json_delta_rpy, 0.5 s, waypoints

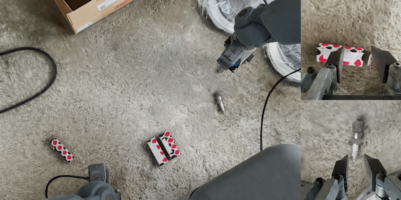R 348 -327 50, 0 0 -100, 95 32 0, 24. L 163 218 49, 1 0 -100, -40 -92 0, 40. Camera 140 84 1476, 15 -8 -99, -48 -88 0

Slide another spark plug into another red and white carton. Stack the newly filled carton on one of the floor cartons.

{"right": {"rotation": {"roll": 0.0, "pitch": 0.0, "yaw": -1.4}, "grip": 0.24}, "left": {"position": {"x": -6.1, "y": 23.4, "z": -0.2}, "rotation": {"roll": 0.0, "pitch": 0.2, "yaw": -4.3}}}
